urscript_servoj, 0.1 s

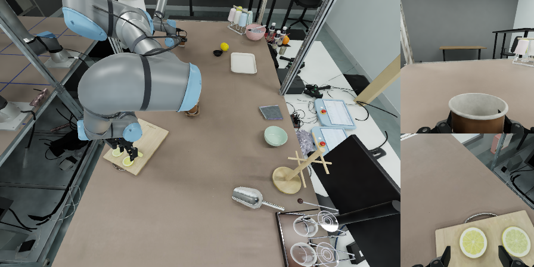R joints -37 -146 123 -40 85 246, -7 -656 69, -21 -31 -93, -82 58 -1, 84. L joints 6 -82 -118 -45 -81 -182, 138 644 69, 21 92 -34, 97 -23 0, 77. Camera 413 -1070 914, -3 57 -82, 100 6 1
servoj([-0.6401, -2.5446, 2.1440, -0.6907, 1.4796, 4.2922]) # right
rq_move(10) # right
servoj([0.1045, -1.4256, -2.0614, -0.7813, -1.4116, -3.1794]) # left
rq_move(30) # left

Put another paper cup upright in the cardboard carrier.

rq_move(11) # right
servoj([0.1059, -1.4791, -2.0264, -0.7334, -1.4147, -3.1818]) # left
rq_move(29) # left
